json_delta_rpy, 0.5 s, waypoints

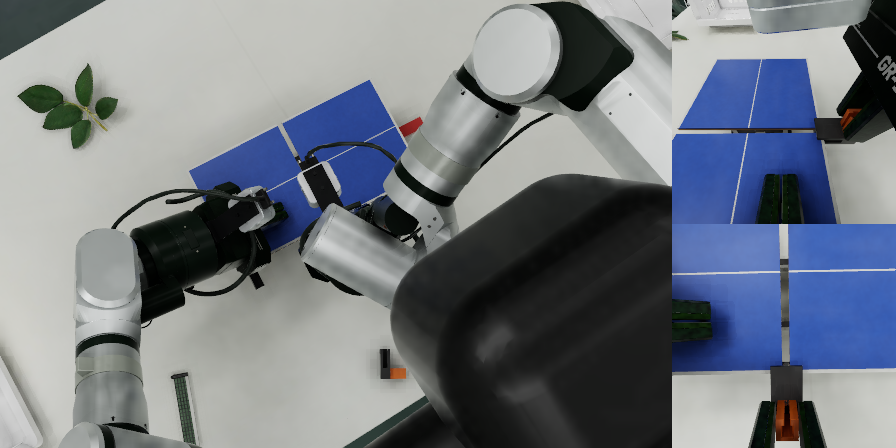R 274 -9 108, 26 -4 -97, -11 -99 1, 14. L 351 47 102, -9 -85 -52, -99 11 -1, 0. Camera 156 80 1167, 13 -9 -99, -56 -83 0

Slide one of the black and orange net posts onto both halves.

{"right": {"position": {"x": 6.7, "y": -0.5, "z": 0.3}, "rotation": {"roll": 0.2, "pitch": -0.1, "yaw": 0.1}, "grip": 0.00}, "left": {"position": {"x": -1.8, "y": 2.9, "z": -3.7}, "rotation": {"roll": 0.9, "pitch": 0.1, "yaw": -0.2}}}
